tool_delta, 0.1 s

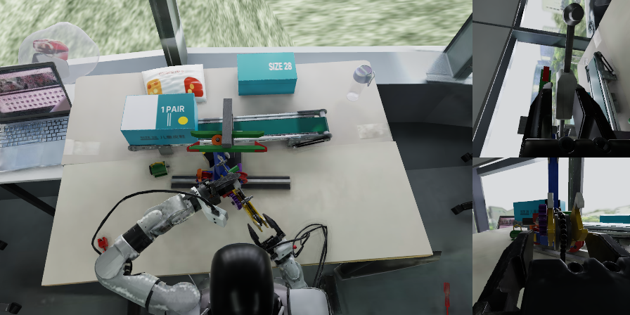R 46 970 269, -55 -29 78, 81 2 58, 50. L -11 786 329, 86 2 52, 5 99 -13, 15. Camera 1063, -1 90 45, 100 2 0

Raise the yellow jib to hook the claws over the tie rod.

R501501510499501500501 L494495499501498499485
